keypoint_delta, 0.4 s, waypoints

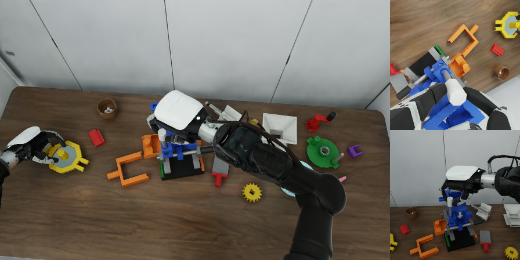R -81 711 333, -26 96 10, -86 -28 43, 19, tips -2 136 179, -6 172 175, -16 123 108, -30 128 112, -51 130 118. L -441 957 388, 62 76 -17, 27 0 96, 40, tips 49 131 169, 45 189 164, 39 129 100, 54 131 101, 76 130 103. Camera 1005, 0 90 44, 100 0 0

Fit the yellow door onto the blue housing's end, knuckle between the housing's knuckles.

R500500500483495508516506491t500500500i500500500m500500500 L505509497488501464510501540t497509498i498491499
